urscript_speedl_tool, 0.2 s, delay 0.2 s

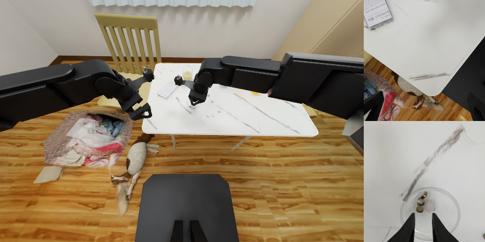R 54 417 340, -19 98 3, 28 2 96, 19. L -148 347 265, 28 94 19, 57 0 -82, 99. Base. Camera 468, 0 87 50, 100 0 0

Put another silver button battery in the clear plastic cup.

speedl(in_tool([-0.136, 0.027, -0.028, -0.06, -0.02, 0.21]), a=5) # right
rq_move(190) # right
speedl(in_tool([0.000, 0.000, 0.000, 0.00, 0.00, 0.00]), a=5) # left
rq_move(2) # left
set_base([0.000, 0.000, 0.00])
